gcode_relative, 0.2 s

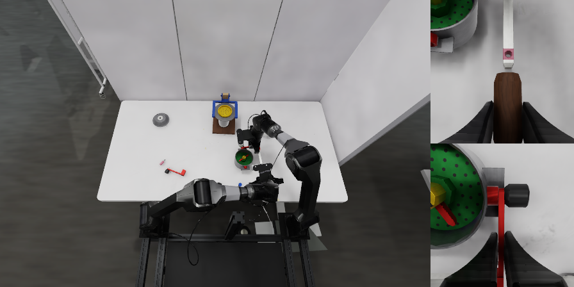R 363 -129 69, -1 7 -100, 100 10 -1, 5. L 188 -179 77, 52 -12 -85, 10 -97 20, 24. Camera -151 46 1043, 47 0 -88, 2 -100 1

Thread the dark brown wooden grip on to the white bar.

T1 G91 G1 X0.0 Y0.0 Z0.0 A0.0 B0.0 C0.0 S0.0
T2 G91 G1 X0.0 Y0.0 Z0.0 A0.0 B0.0 C0.0 S20.8
